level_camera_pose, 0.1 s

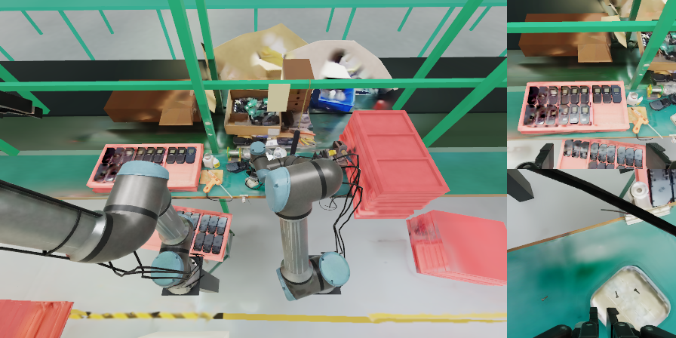R 16 1098 616, 0 100 0, -96 0 27, 12. L -542 341 368, -1 87 49, 100 1 0, 88. Camera 1126, -1 85 53, 100 1 0
R504775404500600500404500527012 L364585342499587549600501500088

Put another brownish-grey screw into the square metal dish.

R521774413500600500418500558012
